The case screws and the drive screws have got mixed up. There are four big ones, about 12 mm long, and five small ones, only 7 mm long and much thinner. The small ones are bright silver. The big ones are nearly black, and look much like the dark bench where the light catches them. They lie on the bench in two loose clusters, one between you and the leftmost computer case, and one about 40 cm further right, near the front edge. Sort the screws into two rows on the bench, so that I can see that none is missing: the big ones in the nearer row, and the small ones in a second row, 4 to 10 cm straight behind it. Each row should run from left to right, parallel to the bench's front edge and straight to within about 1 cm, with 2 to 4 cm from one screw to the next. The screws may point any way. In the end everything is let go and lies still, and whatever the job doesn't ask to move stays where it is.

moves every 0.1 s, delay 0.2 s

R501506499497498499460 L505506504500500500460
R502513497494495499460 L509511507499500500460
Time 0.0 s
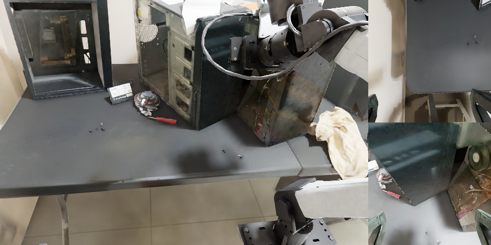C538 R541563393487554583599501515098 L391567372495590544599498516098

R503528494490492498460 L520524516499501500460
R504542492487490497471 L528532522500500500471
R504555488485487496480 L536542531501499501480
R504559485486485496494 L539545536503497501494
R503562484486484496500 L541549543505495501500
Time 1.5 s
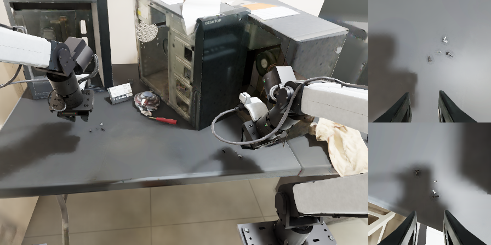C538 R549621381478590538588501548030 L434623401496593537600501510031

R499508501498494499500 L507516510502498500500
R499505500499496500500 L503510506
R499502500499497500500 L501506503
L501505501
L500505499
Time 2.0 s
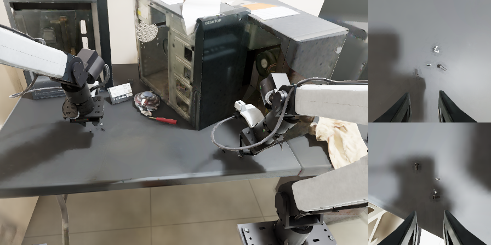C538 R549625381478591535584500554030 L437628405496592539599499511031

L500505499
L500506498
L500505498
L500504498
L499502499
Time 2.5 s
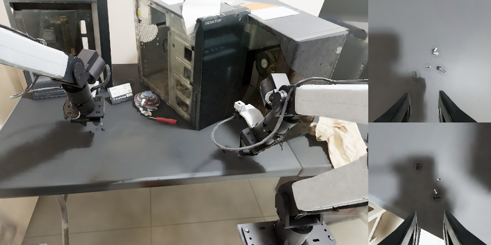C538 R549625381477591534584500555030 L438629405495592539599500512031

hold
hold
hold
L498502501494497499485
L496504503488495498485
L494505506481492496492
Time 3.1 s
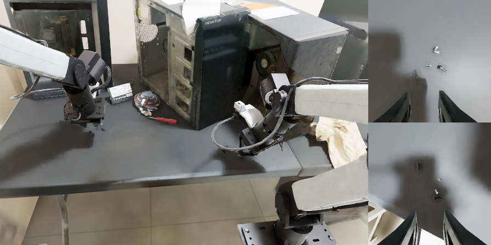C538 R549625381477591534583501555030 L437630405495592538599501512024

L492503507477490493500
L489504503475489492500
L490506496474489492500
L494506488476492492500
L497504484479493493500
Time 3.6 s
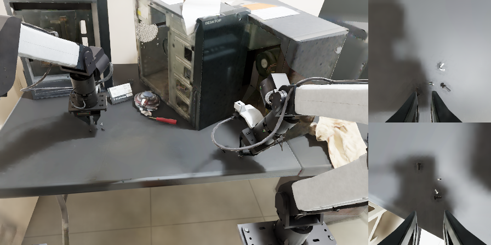C538 R549625381477591534583501555030 L435633413495598517597501523016

L499499483485496494500
L499496486490497496500
L500494490494498497500
L499494494496498497500
L500494497497498497500
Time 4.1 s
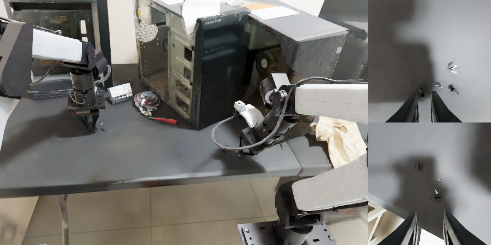C538 R549625381477591534583501555030 L434636410497600502596502528016

L500494497498499497500
L499495498498499498500
L499498497
L499498499
hold
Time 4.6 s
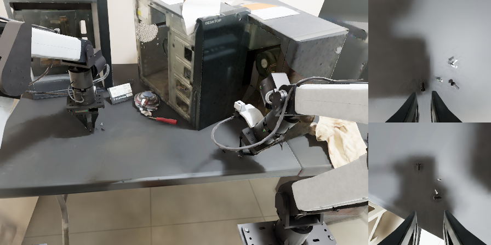C538 R549625381477591534583501555030 L434634409499600500596501529016

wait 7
L499503501
L499506500
L499508500
L499511500
L499512498
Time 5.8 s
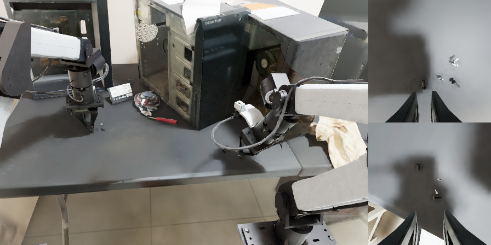C538 R549625381477591534583501555030 L434634410500600500596500529016

L499514496
L499513496
L499513496
L499512496
L499512496
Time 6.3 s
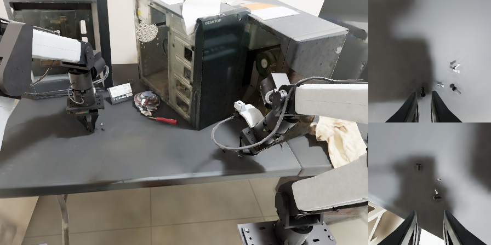C538 R549625381477591534583501555030 L434637410500600500596500529016

L499511495
L499511494
L499509494
L499507495
L499505496
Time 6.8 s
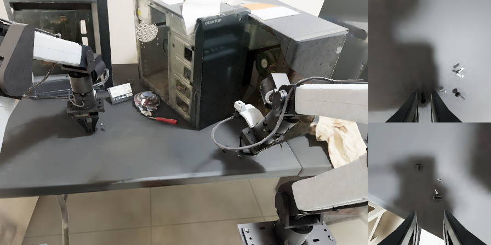C538 R549625381477591534583501555030 L434639410500600500596500529016

L499505496
L499505496
L499505496
L499505496
L499505496
L499505496
R499499500499500499495 L499504495499500500495
R498498501498500498495 L499502495499500500495
R497497502496500497494 L499502495499500500495
R496497503495500496494 L499502495499500500495
R495498503494501495494 L499502496499500500495
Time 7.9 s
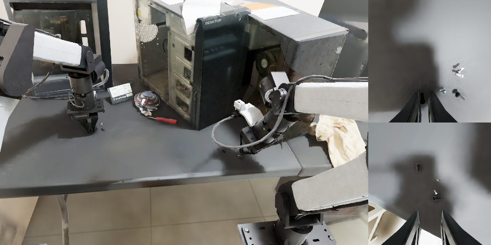C538 R549624382478592533583501555024 L434639410501600500596499529010

R494500502493501495494 L499502496499500501495
R494501503492502494500 L500495497
R494502503492502494500 L500488498
R493502504492502493500 L500478498
R493503503492502493500 L500469499499501500507
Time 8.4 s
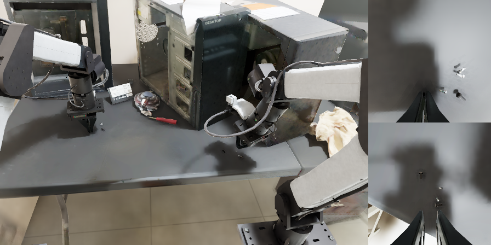C538 R545623385482595525583501556016 L434639409500600500596500529004

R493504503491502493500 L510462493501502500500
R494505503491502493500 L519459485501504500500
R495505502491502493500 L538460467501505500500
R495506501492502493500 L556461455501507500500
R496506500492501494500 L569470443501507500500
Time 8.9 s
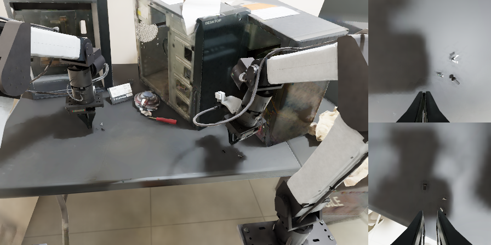C538 R541624389488598516583502555016 L437631407500600498596500528004

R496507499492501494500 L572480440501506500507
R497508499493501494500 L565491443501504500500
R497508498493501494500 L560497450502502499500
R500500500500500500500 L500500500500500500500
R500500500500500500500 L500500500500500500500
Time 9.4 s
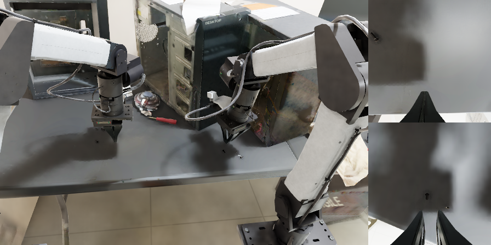C538 R538626392493599508584502554016 L464627382498600496599503513000

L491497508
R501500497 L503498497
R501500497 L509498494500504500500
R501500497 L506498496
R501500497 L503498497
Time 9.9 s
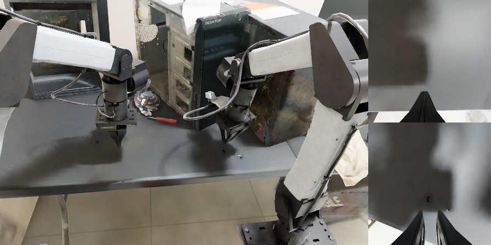C538 R538626392493599508584502554016 L463628383498600496599503515000

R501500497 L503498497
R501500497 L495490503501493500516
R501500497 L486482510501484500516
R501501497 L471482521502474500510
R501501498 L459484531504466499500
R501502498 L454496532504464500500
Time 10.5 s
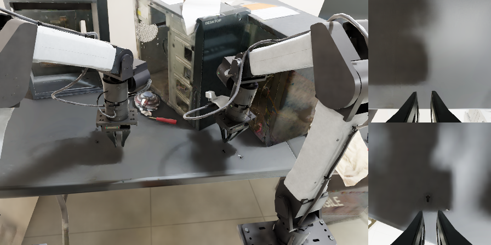C538 R538626392493599509584502554016 L461626384498600496597503523016

L457506529503465500500
L472516522504472500500
L482525517503478500500
L490527510502485501500
L494525507501491501500
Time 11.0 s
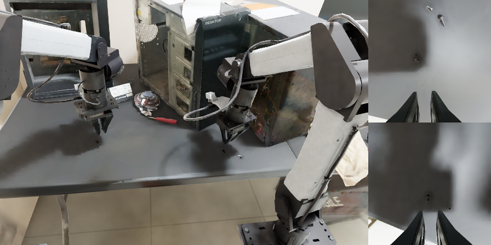C538 R538626391493599508584502554016 L447628395500600499582501558016

L495515506502494501500
L495508505502496501500
L495504504501496501500
L494502503501497501500
L494502502500497501500
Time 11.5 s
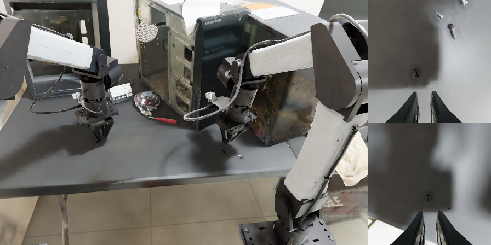C538 R538626391493599508584502554016 L447634396500600500578500562016

L494502502500497501500
L494502501
L496502500
L498502500
L499502499
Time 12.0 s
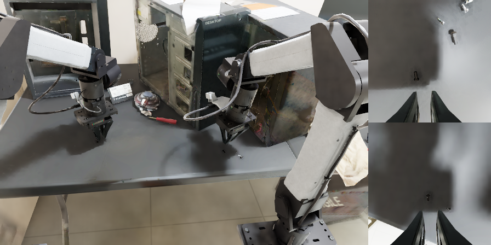C538 R538626391493599508584502554016 L446634397500600500577500564016

hold
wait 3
L495501501500499500500
L490502502500498500500
L488503503
L491504503
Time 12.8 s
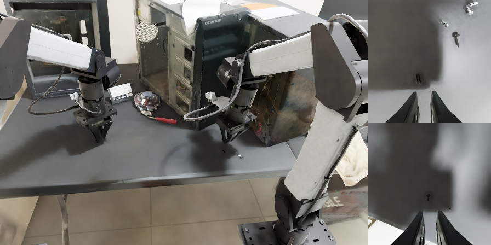C538 R538626391493599508584502554016 L444635397499600500576501565016

L497505502
L500506501
L501507501
L501507501
L501506501
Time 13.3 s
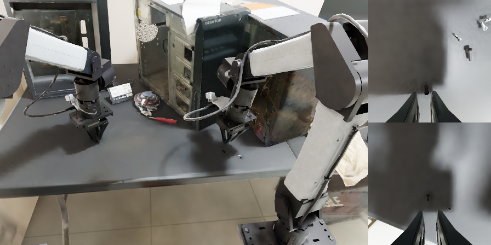C538 R538626391493599508584502554016 L442637397499600499574501567016

L501506501
L501505501
L501503502
L501502501
hold
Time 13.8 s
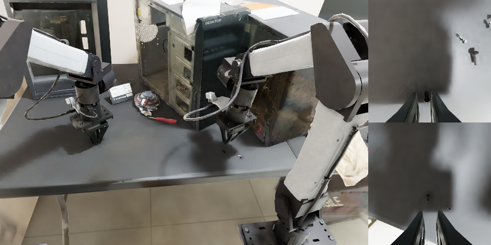C538 R538626391493599508584502554016 L442639397499600499574501567016

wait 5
L501501501501501500495
L501501501501501500495
R500501500499500499500 L501501501500501500495
R500502500 L500500500500501500495
R500503500498500498500 L500500499500501500495
R499504501498500498500 L500500499499501500495
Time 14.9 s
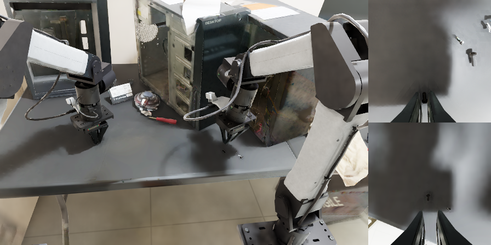C538 R538626391493599508584502554016 L442639398500600501574500567006

R499504501497500498500 L500494500
R499503502498500498500 L500488501
R498502502498500498500 L500478501
R498502503499500498500 L501469503500501500507
R498502503499501497500 L512462496501507500500
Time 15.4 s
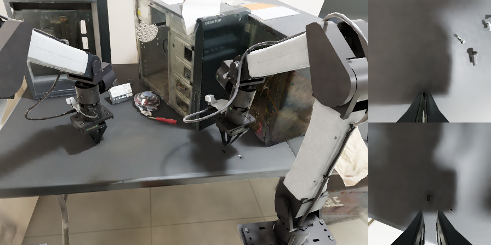C538 R538628391494600505584502555016 L442638397499600499574501567004

R498502503499501497500 L521456487501514500500
R498501504 L540458473501522499500
R498501504498501498500 L558458463503528498500
R499501504 L567469458503531497500
R499501503 L566481454502531498500
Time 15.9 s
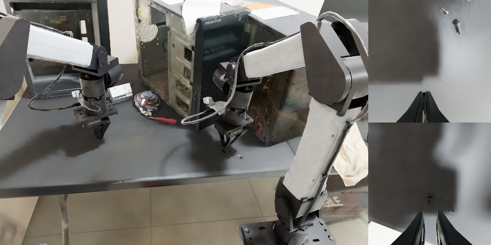C538 R538629391497600503584501554016 L451629391498600498585503553004

R499501502499500498500 L554497459500527499500
R499501502 L545505466500523499500
R499501502498500498500 L531509479502517497500
R499500502 L522513489502514497500
R499499503 L512514497502508497500
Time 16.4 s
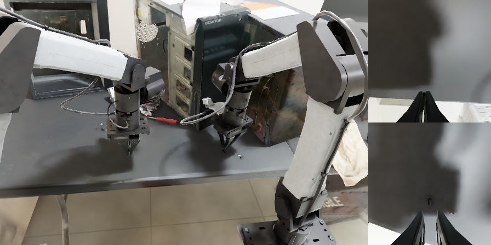C538 R538630391498600502584501554016 L473630374497600498598503519004

R499499502 L509513502502505497500
R499499502 L507509504502503497500
R499499502 L506504503502502498500
L506499503502502498500
L506497502
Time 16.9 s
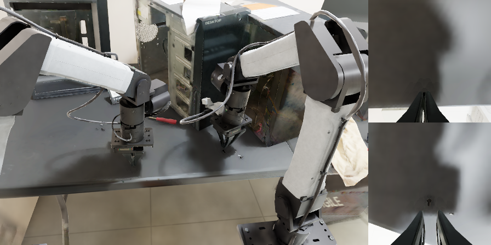C538 R537630392498600501584501554016 L474635373497600499599503513004

L505497501
L505497500
L504497500
L504497500
L503497501
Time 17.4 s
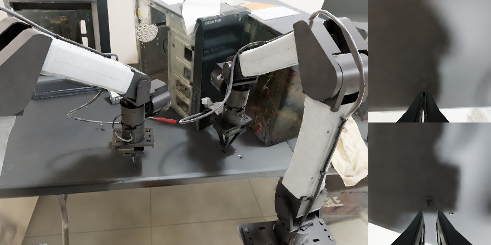C538 R537630392499600500584501554016 L474635373498600500599502513004

L502497501
L502498501
L502498501
L502498501
L502498501
L502498501
L502498501
L501498501
L501498501
L501498501
L501498501
L501498501
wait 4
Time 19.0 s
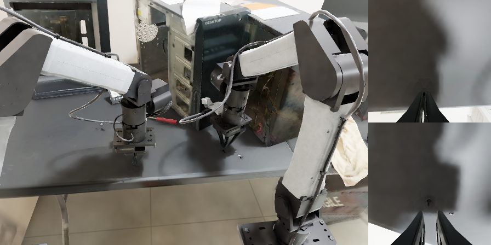C538 R537630392499600500584501554016 L475635373499600501599501512004

R499505500
R499510499
R499513499 L500503500
R500513498 L500507500
R502513496 L500509500
R502512496 L499510499
R502512495 L498512498
R502512495 L497514496
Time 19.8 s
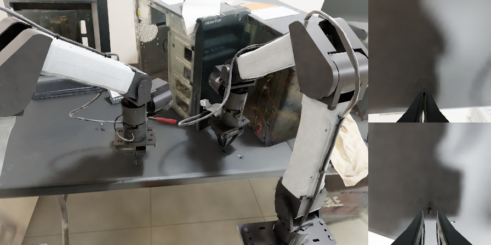C538 R537633393498600501584501554016 L476635374500600502599500512004

R502512494 L495516495497500502500
R502511495 L495517494497499502500
R503510493 L493518493497500502500
R504510492 L492518492497500502500
R504509492 L492517492496500503500
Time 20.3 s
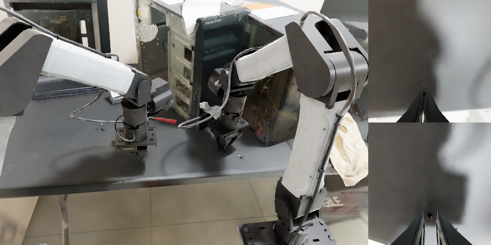C538 R536635393498600502584501554016 L477636375502600503599498512004

R503507493 L494513494497500502500
R503505495 L494512495497500502500
R503505494 L494512495497500502500
R503505494 L494512494497500503500
R503505494 L495511494497500503500
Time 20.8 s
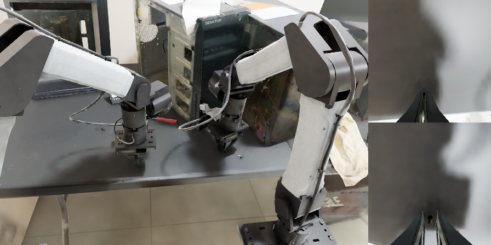C538 R537636392498600502584501554016 L476637374501600503599498512004

R503504495 L496509496498500502500
R503503495 L497506498
R503503495 L498503499
R503503495 L499503498
R503503495499501499495 L499502498499500501514
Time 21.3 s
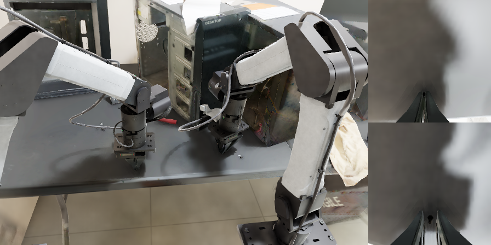C538 R537636392498600501584501554016 L475639373500600501599500512004

R502503495499501499495 L499502498499500501513
R502502495499501499495 L500502499500500500508
R501502494498500499495 L501502500
R501502494498500500495 L502495501
R500502494498500500495 L503488502
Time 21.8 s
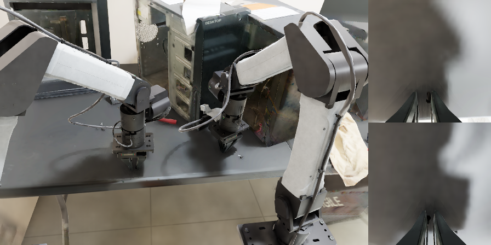C538 R538637393500600503584498554006 L474639373498600500599502512016

R499495495 L504479502
R498488496 L504469503
R498478496 L497461511501492499500
R498469499499500501507 L488456518501484499500
R485459497501505502500 L472458533501474499500
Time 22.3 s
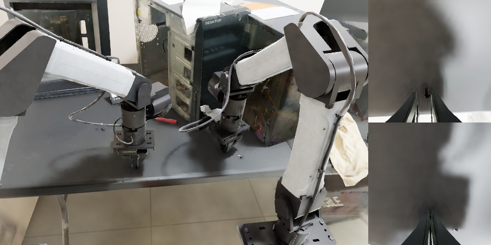C538 R538636390502600499584499554004 L475635373498600500599502512016

R473454491502510503500 L456463546501467499500
R452460477502515502500 L446473555501463500500
R438468467501521502500 L443484557499462501500
R430482466500525502500 L448499553498464501500
R428491472500528502500 L451507548497465501500
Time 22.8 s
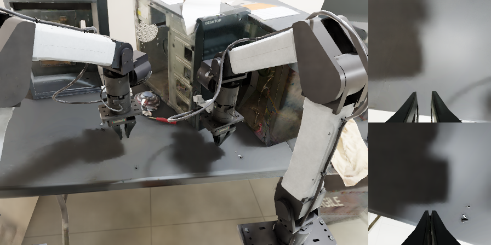C538 R525625385501600501588498548004 L461624394501600503587498548016

R437504483500529501500 L460510538497469501500
R446513490499528500500 L468511532498472501500
R463517496500524501500 L480512520499478501500
R473517502502520502500 L488513511499482500500
R483515505502513503500 L494513506500488500500
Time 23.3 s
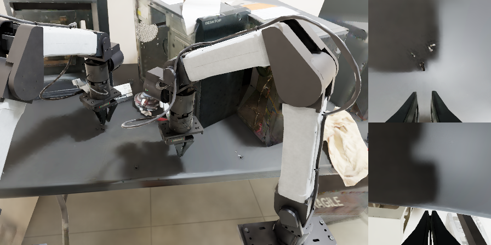C538 R501628375503600498597497525004 L445631411500600500564500577016

R488514507502508503500 L497513506501492500500
R492509506502504503500 L498510504501494500500
R495505503501503502500 L498507502500496500500
R496502503 L497503501500496500500
R497500503 L497501501500497500500
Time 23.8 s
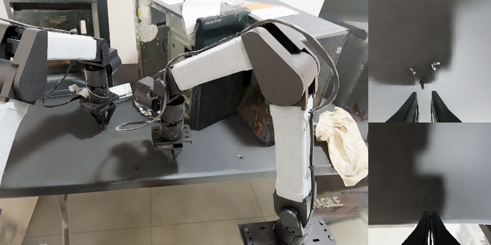C538 R497633376501600500599499514004 L444635413500600500557501582016

R497500502 L497501501500497500500
R498500502 L497500500500497501500
R498500501 L497500500
R498500501 L498500500
R499500502
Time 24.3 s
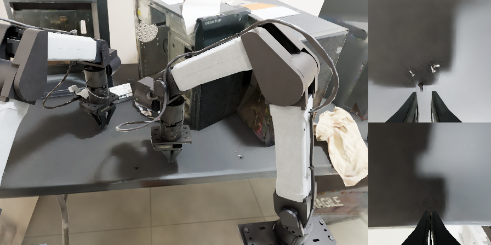C538 R497633377501600500599499513004 L444635413500600500556500583016

R499499502
R499499501
R498499501
R499499501
R499499501
R499498501
R499498501
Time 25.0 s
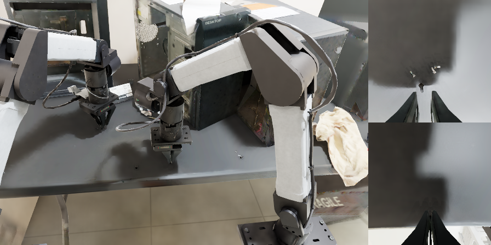C538 R497634377501600500599499513004 L444635413499600500555500584016

R499499501
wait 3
L500500499
L500501498
R499503500 L500503498
R499506500 L500505498
R500507500 L500504499
R501508500 L501504501
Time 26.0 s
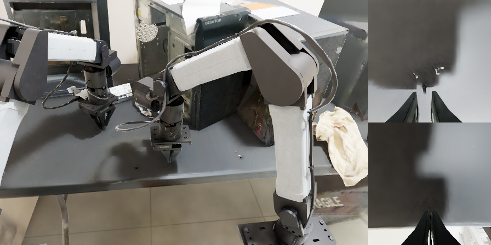C538 R496634377500600500599500513004 L443636412498600499555502584016

R502509499 L501505502
R503510498 L501506502
R504511497 L501507502
R505512496 L501507501
R506512496 L501507502
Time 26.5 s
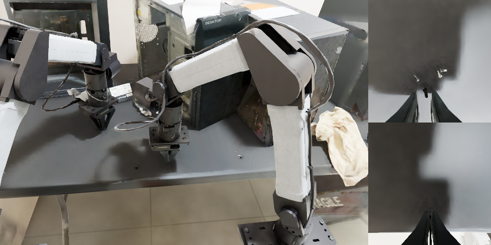C538 R495635378499600502599501513004 L443638412498600499555502584016

R507511495 L501506502
R507509495 L501505501
R507508495 L501504501
R507507495 L500504500
R507507495 L501503501
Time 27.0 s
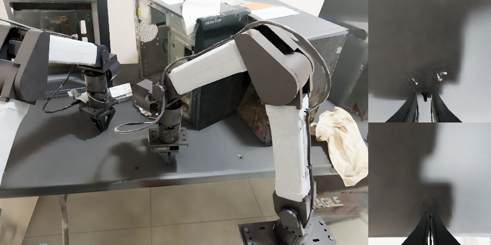C538 R495636378498600502599501513004 L443639412499600499555501584016

R506506496 L500503500
R504503498 L500502501
R502501499 L501502500
L501502500
R500503500 L500502500
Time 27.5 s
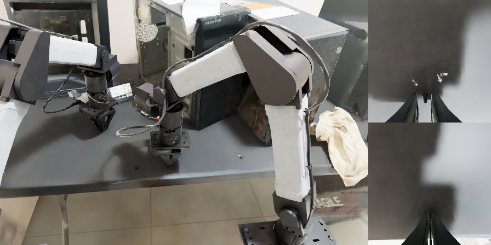C538 R496638377500600500599500513004 L443639412499600499555501584016

R500505500 L500502500
R500505500 L501502500
R501505499 L501502500
R501504499 L500502500
R501505499 L500502500
R501505499 L500502500
R501504499 L501502500
R501504500 L500502500
R501504500 L500502500
R501504500500500500518 L500502500500500499495
R501503499500499500518 L500502500500500499495
R500503500500500500512 L500501500500500500495
R497503500 L499501498500500500495
R495496500 L499501498499500500495
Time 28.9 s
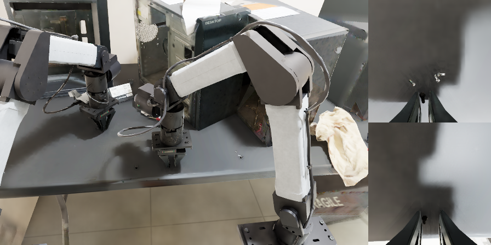C538 R498638377502600500599498512021 L444639413499600500555500584010

R494489501 L498501496499500501495
R494479501 L499494498
R493470502 L499487499
R502462504501495502500 L499477499
R513457504501491502500 L500468500499500500507
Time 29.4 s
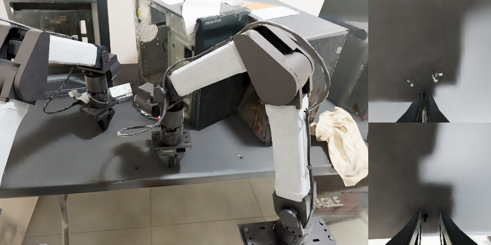C538 R497636377502600500599498512022 L444639413500600501555500584004

R534457506501487502500 L509461494500508500500
R550459510501484502500 L518459484500516500500
R567469511500481501500 L535462465499526500500
R575479510500477500500 L553460453501533499500
R575487509500475500500 L567465441502538499500
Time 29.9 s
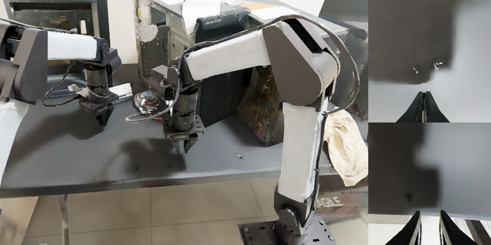C538 R510625380500600501597500523022 L446633410498600498562503579004

R571492509500474501500 L571473439502539498500
R562496509501474501500 L565485444503537498500
R556500509502474501500 L560493451503534497500
R543505508502475502500 L549499462504530496500
R534507509504478502500 L543501471504526496500
